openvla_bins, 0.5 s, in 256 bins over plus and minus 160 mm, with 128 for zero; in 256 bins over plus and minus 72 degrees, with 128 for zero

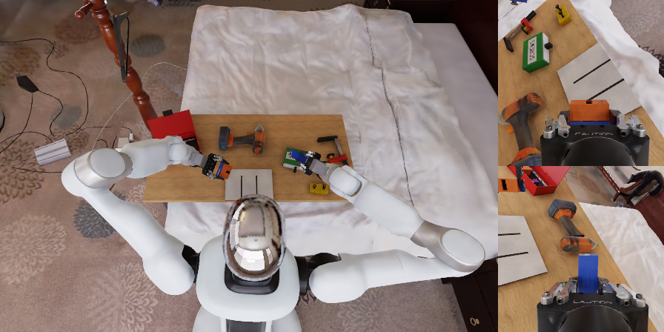R 206 -39 1231, -37 -30 88, 48 -87 -10, 30. L -103 22 1283, 56 28 78, -36 93 -7, 60. Camera 1376, 1 -51 -86

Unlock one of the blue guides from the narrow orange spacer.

130 145 145 163 154 89 0 128 128 128 128 128 128 49
